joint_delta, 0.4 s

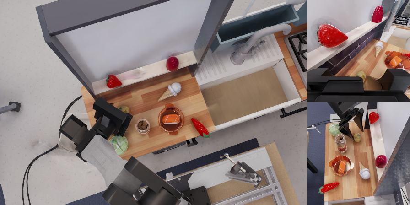R joints 36 106 54 -25 59 78, 337 91 33, 60 -62 -51, -74 -67 -4, 60. Camera 154 41 966, 19 -7 -98, -29 -96 1

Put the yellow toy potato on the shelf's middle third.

R490506486535492455501
